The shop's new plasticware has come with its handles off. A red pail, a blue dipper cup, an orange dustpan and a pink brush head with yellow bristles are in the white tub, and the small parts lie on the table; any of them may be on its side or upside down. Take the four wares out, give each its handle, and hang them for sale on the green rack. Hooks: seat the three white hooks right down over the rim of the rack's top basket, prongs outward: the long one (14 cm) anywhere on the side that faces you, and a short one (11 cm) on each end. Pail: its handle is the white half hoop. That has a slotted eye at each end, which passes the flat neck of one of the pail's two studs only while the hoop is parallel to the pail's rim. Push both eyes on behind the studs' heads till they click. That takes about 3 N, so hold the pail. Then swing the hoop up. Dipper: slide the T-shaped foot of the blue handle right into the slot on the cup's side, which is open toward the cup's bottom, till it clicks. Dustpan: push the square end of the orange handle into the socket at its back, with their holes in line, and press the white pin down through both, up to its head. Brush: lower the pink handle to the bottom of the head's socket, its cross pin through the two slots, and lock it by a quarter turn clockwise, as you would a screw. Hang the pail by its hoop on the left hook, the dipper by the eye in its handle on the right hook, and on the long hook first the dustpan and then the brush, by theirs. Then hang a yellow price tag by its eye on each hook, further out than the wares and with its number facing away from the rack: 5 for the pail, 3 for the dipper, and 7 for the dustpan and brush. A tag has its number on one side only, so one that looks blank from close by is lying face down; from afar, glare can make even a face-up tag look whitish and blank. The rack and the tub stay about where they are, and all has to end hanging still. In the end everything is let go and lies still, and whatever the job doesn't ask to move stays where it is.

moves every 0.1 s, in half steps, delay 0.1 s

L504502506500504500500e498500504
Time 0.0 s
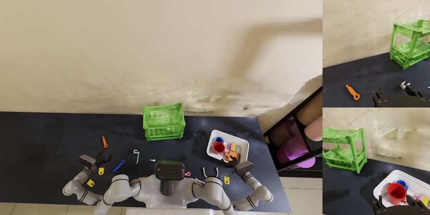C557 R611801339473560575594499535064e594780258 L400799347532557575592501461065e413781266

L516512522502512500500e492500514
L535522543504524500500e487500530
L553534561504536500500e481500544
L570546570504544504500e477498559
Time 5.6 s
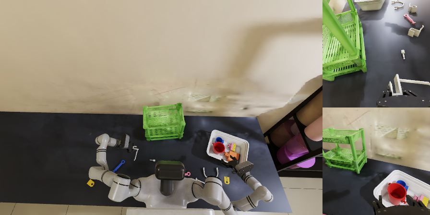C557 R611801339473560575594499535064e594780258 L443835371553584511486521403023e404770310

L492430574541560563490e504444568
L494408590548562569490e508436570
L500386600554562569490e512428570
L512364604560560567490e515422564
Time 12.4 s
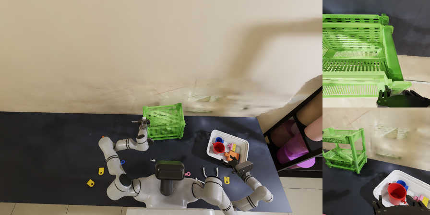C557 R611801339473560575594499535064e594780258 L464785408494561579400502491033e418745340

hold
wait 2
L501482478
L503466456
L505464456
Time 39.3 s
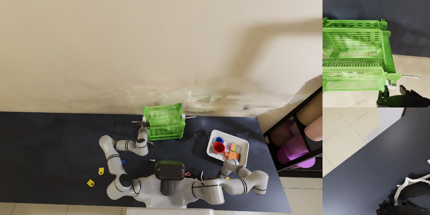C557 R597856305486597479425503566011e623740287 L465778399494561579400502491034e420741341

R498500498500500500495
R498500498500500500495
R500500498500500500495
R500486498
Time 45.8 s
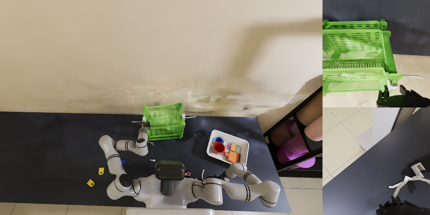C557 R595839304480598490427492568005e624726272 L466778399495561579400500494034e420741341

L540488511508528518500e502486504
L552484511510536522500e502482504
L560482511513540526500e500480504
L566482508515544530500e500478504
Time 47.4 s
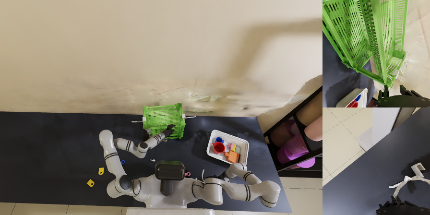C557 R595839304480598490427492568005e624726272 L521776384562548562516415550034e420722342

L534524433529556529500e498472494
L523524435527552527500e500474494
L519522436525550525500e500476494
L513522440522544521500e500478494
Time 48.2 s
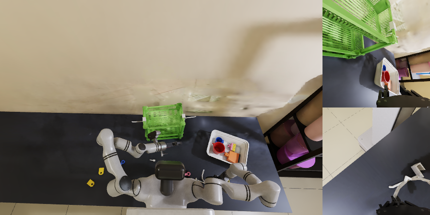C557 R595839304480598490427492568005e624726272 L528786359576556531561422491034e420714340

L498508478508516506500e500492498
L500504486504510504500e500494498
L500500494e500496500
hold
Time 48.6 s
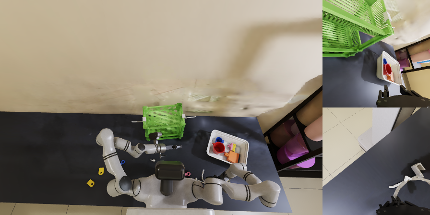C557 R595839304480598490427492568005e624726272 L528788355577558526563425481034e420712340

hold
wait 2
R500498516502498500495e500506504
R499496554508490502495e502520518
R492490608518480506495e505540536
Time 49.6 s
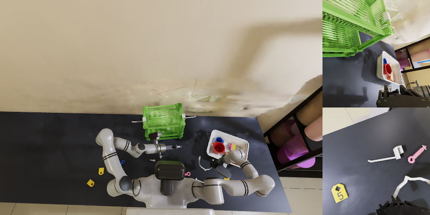C557 R590833337475597504415476546005e623737285 L528788354577558526563425481034e420712340

R359406651527454533495e463558613
R345398618523452535495e451546613
R344398582521452536495e444536603
R359408549515456534495e444524585
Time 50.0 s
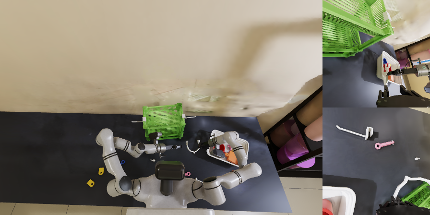C557 R564814366452587510413451510005e616747306 L528788354577558526563425480034e420712340

R388428523509464528495e452516567
R428454508504478518495e469508541
R468482501502492506495e486504516
R490494498
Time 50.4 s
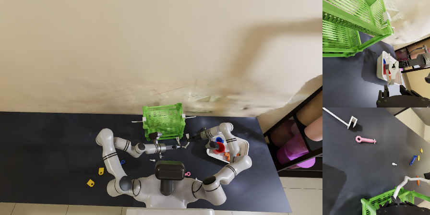C557 R545802371438578504422438489005e609750318 L528788354577558526563425480034e420712340

R496498498
hold
hold
L506506502500500500491
L512512504502500498491
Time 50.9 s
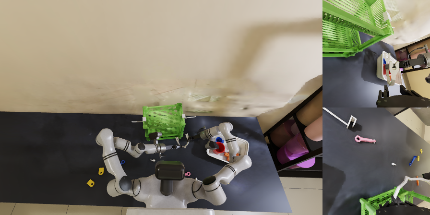C557 R545801370438578504422438489005e608750318 L528788355577558526563425481033e420713340

L516514502502502498494e502538512
L514516500
L506512500
L506508500
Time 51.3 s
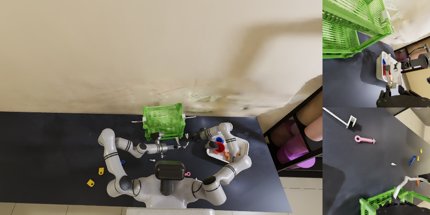C557 R545801370438578504422438489005e608751318 L531790356578557526562425479027e421717341

L508510502
L510510500e500532506
L510510500e498532504
L506512500
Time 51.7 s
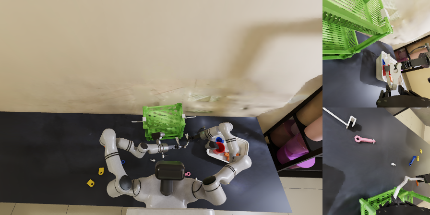C557 R545801370437578504422438489005e608751318 L533791356578557526562425478027e422721342

L508510500
L508508502
L508508502
L508508500
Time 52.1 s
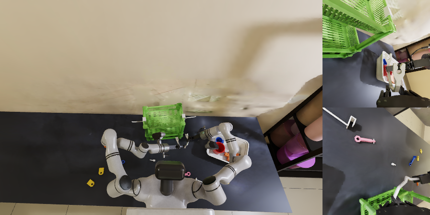C557 R545801370437578504422438489005e608751318 L534793357578557526562425479027e422723343

L508508498e502520502
L508508500e502520502
L506510500
L504506500
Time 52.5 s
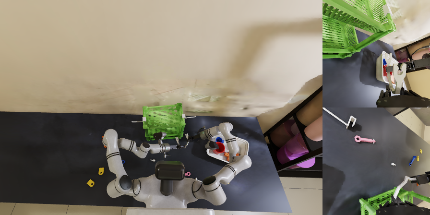C557 R545801370437578504422438489005e608751318 L536794357578557526562425479027e423726344

L504506500
L506506500
L506506498
L502504498500502500474
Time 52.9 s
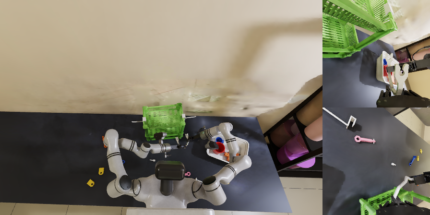C557 R545801370437578504422438489005e608751318 L536794357578557526562425479027e424727344

L500502498500502500474
L500502500500500500485
L500502500500500500493
L500502500500500500493
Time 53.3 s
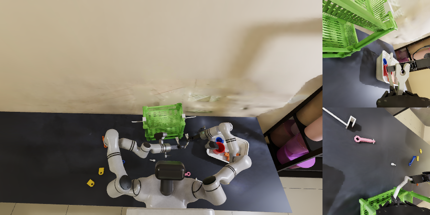C557 R544801370437578504422438489005e608751318 L537795357578557525562425479008e424727344

L500500500500500500493
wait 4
R500500500500500500514
R500500500500500500513
R500500500500500500511
hold
hold
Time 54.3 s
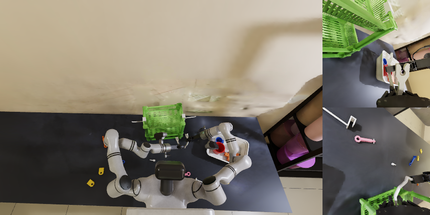C557 R545801370438578504422438489017e608750318 L537795357578557525562425479008e424727344

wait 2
R516478500
R534456499
R538452501
R532460499
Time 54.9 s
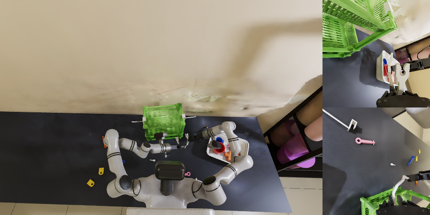C557 R548797370437578504423438489017e609748318 L537795357578557525562425479008e424727344

R516478500
R506490502
hold
hold
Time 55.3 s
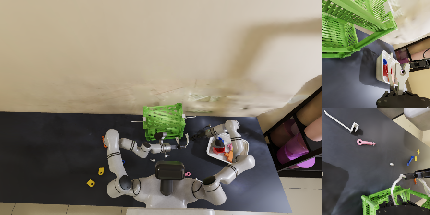C557 R552793370437578504422438489017e611745317 L537795357578557525562425479008e424727344

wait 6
R512514506504500496500e504502494
R550546515514502486500e515506474
R603588522527502469500e533510445
R648618515535498455500e542510419
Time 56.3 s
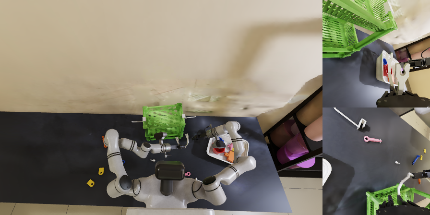C557 R558798372443582510418445483017e613745314 L537795357578557525562425479008e424727344

R674624496537490445500e544506401
R677614474535482441500e540500391
R659594454531472443500e532492391
R627570445525468449500e522486401
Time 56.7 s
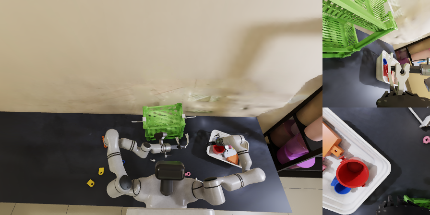C557 R591821371474592529409486462017e620746296 L537795357578557525562425479008e424727344

R587548448517472462500e512484422
R547526463507482478500e505488452
R520510482502494492500e502496482
R506502498
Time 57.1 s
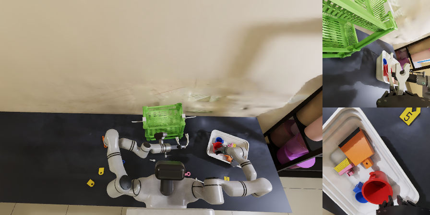C557 R606830363490593536416511447017e623744282 L537795357578557525562425479008e424727344

R502502500
hold
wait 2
R498512504500500500509
R496522510500502498509
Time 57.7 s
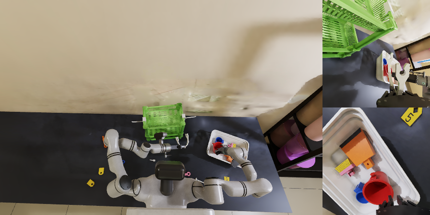C557 R607830363490593536416512446017e623744282 L537795357578557525562425479008e424727344

R492526514500502498506
R490522514
R492522510
R494526510
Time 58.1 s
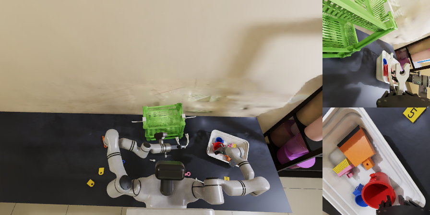C557 R606835365492593536416513447025e622747284 L537795357578557525562425479008e424727344

R494528512
R492528512
R492520510
R494512508
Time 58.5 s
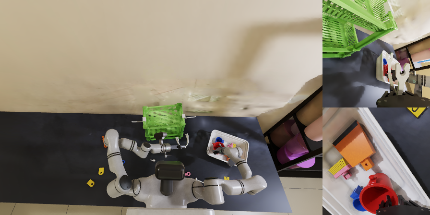C557 R606840367492593536416513448025e621751286 L537795357578557525562425479008e424727344

R496510506
R496506504500498500474
R496502502498500500474
R496500502500500502485
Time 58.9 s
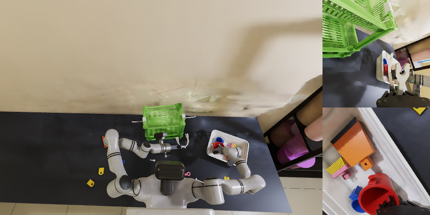C557 R605841368492593536416513447011e620752287 L537795357578557525562425479008e424727344

R498502500500500502493
R498502498500500500493
R498502498500500500493
R498486498
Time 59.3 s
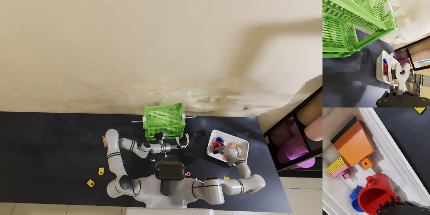C557 R605841368492593536416513447007e620752288 L537795357578557525562425479008e424727344

R498472498
R496432492
R494402480
R496390478
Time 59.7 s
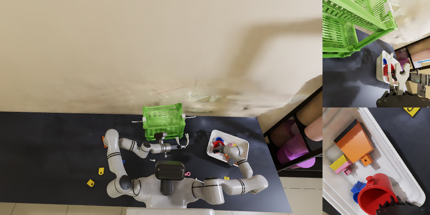C557 R603832367490593536416512447007e622747286 L537795357578557525562425479008e424727344

R497392474
R495392474
R495392474
R500438482
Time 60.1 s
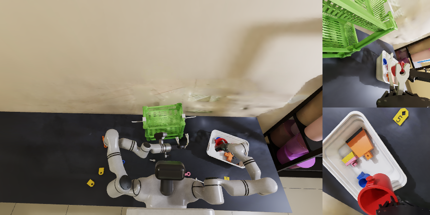C557 R601809362490593536416512447007e624732282 L537795357578557525562425479008e424727344

R504482492
R502502494
hold
hold
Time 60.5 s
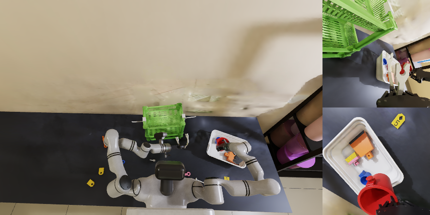C557 R602804361491593536416513447007e624727281 L537795357578557525562425479008e424727344

L498502498496498500493e498502500
L494508494486492496493e490508496
L488514490472486491493e478518493
L482520482458482485493e466528487
L476520481446474481493e456534479
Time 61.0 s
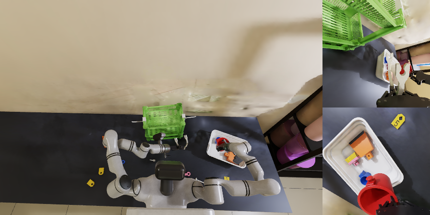C557 R602804361491593536416513447007e624727281 L536796356579557523561421490008e423729344

L470518481435466477493e447540471
L468512481425460472493e441546463
L466506485419456468493e437548453
L462498493415452462493e435548441
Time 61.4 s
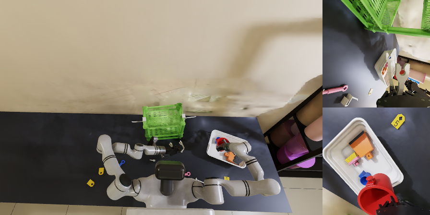C557 R602804361491593536416513447007e624727281 L531799351584553516543419540009e413737338

L456490501411448458493e434548431
L448482513409446454493e436544421
L439476527407440448493e442538413
L425476540413440446493e446538403
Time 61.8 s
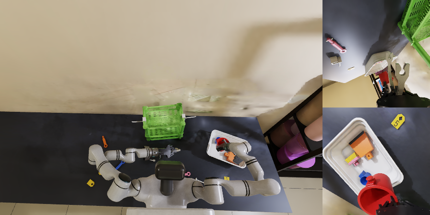C557 R602804361491593536416512447007e624727281 L523797350591536518498459591008e400746325

L411476550415438444493e452530399
L395478554425440442493e460520397
L379484557429438440493e468514395
L365492553437438443493e476506397
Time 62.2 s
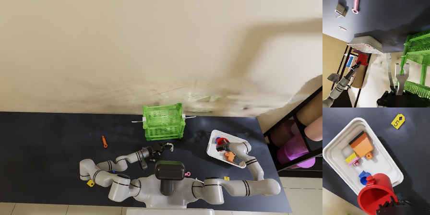C557 R602804361491593536416512447007e624727281 L503790361588514546452535581008e390752303

L359496547445440443493e484498400
L355502535453444445493e490494408
L357506525461448451493e496490416
L364508515469452459493e498486424
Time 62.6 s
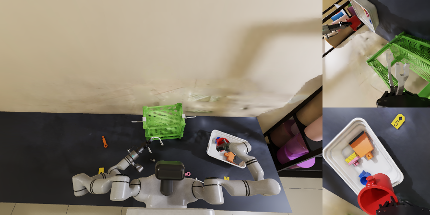C557 R602804361491593536416512447007e624727281 L479789369570506571451577542008e386753286

L378508505477458467493e503486436
L400508498483466472493e503486450
L426506496488476480493e503490464
L454504497494486490493e501492478
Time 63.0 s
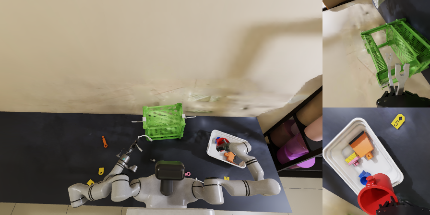C557 R602804361491593536416512447007e624727281 L453790371546504589467594512008e387750273

L478502499498494496493e502496490
L492500500
hold
hold
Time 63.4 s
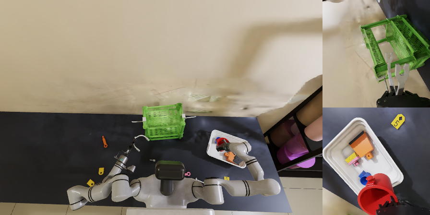C557 R602804361491593536416512447007e624727281 L449791370542505590470595509008e387750270

hold
R490504504500496502493e500506506
R460512511500486504493e500522518
R414520522504470508493e499544534
R371526529508454510493e493564550
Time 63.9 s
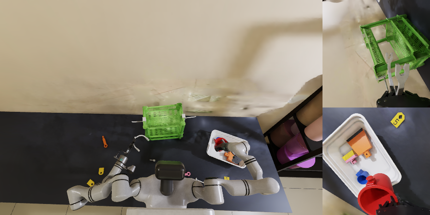C557 R599805361489593535418511444007e625729283 L449791370542505590470595509008e387750270

R331530528510442514493e484576566
R296524521512432516493e472584585
R270514505516422516493e454586597
R254502484520416514493e438582603
